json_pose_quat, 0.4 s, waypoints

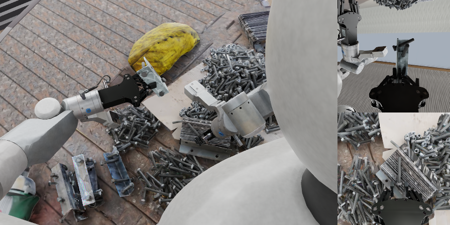R 335 -48 75, 36 11 -93, 29 -96 0, 25. L 441 69 247, 4 -100 3, 99 4 9, 3. Camera -12 181 811, 52 -18 -83, -33 -94 0
{"right": {"position": [0.335, -0.048, 0.075], "rotation": [0.029, -0.971, -0.144, -0.190], "gripper": 0.025}, "left": {"position": [0.441, 0.069, 0.247], "rotation": [0.539, 0.507, 0.479, -0.472], "gripper": 0.003}}

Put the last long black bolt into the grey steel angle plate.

{"right": {"position": [0.337, -0.049, 0.065], "rotation": [0.027, -0.971, -0.138, -0.192]}, "left": {"position": [0.442, 0.070, 0.247], "rotation": [0.540, 0.508, 0.477, -0.472], "gripper": 0.000}}
